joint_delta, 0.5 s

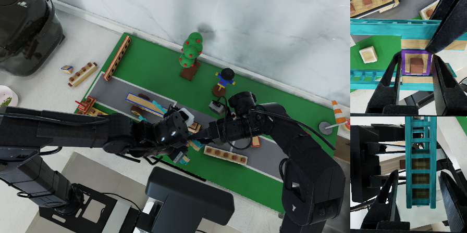R joints 31 123 -109 62 61 4, 285 -2 186, -49 80 -34, 8 -35 -93, 49. L joints -58 96 -72 25 16 -25, 263 33 187, 30 -41 -86, -43 -86 26, 31. Camera 179 19 740, 27 10 -96, 35 -94 0

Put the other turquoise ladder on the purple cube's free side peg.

R412494423679487370501 L508499489521500496469
